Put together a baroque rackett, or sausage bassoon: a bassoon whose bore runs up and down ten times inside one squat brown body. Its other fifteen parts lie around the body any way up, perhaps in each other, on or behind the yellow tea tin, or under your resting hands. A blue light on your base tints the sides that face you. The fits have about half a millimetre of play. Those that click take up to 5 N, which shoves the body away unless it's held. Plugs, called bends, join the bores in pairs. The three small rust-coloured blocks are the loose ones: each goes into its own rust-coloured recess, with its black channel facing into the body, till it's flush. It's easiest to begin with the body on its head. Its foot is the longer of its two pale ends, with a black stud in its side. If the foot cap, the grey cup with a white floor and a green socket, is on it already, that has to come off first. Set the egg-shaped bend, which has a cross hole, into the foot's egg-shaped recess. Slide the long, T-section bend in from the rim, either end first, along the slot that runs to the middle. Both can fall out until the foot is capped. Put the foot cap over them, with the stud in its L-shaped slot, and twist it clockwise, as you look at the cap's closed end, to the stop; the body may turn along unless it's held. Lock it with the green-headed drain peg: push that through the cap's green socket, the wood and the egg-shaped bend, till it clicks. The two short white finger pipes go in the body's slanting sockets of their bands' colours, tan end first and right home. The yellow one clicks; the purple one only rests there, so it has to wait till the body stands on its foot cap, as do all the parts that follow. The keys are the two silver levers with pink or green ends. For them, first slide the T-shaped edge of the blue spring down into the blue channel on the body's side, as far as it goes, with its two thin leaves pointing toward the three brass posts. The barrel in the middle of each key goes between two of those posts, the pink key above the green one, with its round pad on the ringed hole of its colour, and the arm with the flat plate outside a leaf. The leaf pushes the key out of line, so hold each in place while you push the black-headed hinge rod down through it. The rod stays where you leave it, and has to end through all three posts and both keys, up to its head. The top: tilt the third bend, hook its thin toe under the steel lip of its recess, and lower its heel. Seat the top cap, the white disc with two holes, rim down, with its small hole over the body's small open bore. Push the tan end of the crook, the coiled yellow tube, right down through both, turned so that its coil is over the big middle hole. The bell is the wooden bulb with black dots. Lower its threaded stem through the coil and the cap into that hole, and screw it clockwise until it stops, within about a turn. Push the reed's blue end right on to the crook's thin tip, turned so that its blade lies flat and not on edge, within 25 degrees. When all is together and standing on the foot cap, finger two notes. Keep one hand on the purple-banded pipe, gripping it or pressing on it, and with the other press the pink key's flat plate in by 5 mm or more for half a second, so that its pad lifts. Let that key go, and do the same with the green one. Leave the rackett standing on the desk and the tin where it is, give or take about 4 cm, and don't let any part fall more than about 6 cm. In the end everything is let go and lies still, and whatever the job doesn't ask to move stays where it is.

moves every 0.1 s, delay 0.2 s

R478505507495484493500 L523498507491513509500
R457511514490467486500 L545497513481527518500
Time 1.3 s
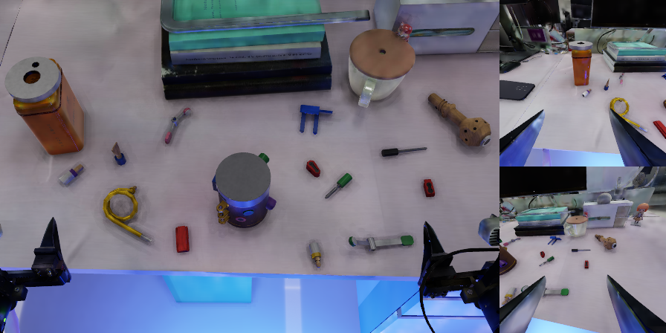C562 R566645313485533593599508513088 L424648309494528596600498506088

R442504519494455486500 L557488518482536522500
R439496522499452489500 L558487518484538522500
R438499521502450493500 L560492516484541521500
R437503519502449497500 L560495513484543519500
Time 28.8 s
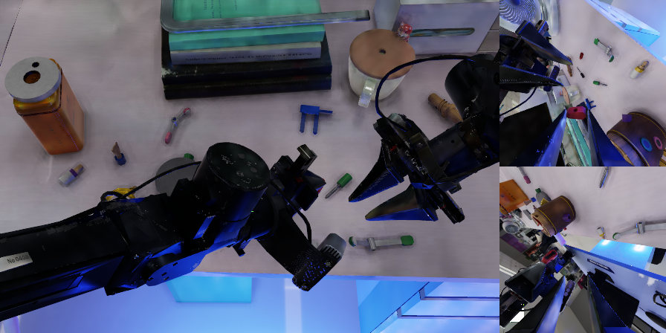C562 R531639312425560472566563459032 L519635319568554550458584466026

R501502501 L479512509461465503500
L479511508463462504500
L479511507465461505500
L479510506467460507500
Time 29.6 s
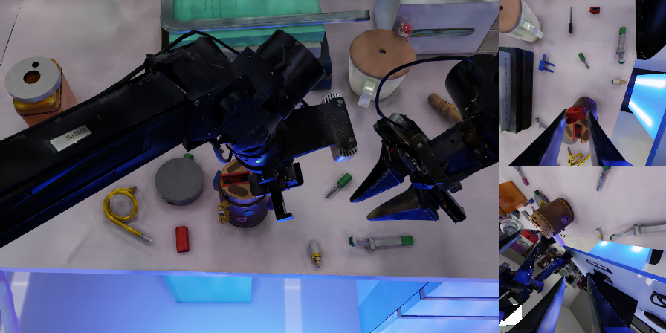C562 R531640313426561472567562459033 L507638327525593526527519406026

L480507499477456515500
R497501498516492497505 L480510500485472511500
R494502497532484494505 L480514500492487507500
R491501497542480493507 L488508501498496503500
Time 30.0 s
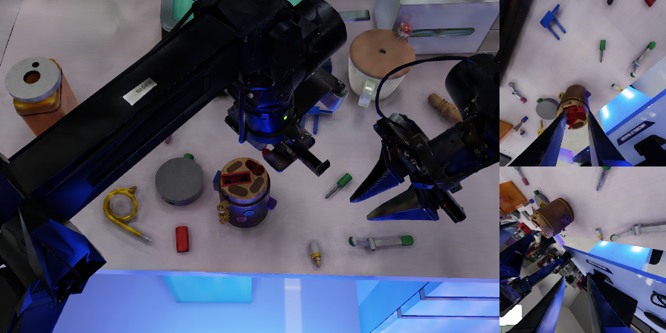C562 R531640312427562473568563462033 L503639329503600507570503428026

R491502498544481493505 L496502500
R490502499545483494507 L498497499
R489501500547484496505 L498498499
R488500502548486498508 L497499498
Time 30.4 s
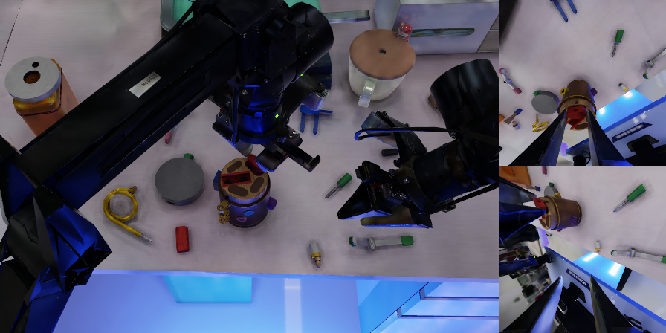C562 R528640309437577491577563511042 L500642330499600503575502434026

R487499502549488500506 L497499498
R486496503549490503508 L498499499
R485494503550492505505
R484492503550496509508
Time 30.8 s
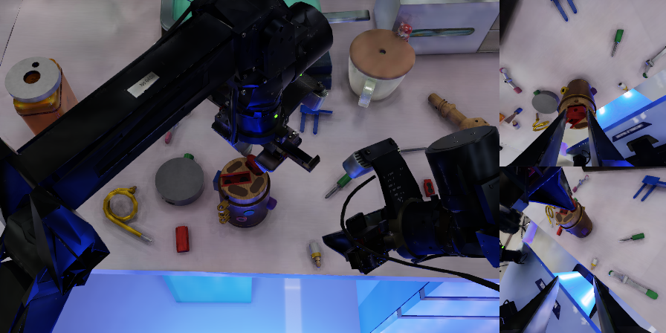C562 R523641306438574525571541557051 L500642330499600503575502434026

R483489502550498512506
R489485504534500510500
R495481507517502507500
R498485507507502504500
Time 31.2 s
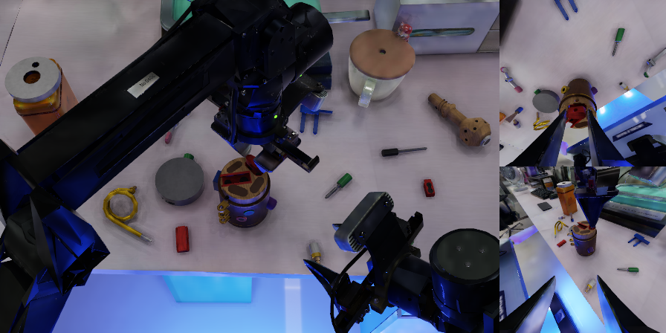C562 R518642303430547554564508577059 L499642329499600503575503434026

R499493503503501502500
R500495502
R500495502
R500496501
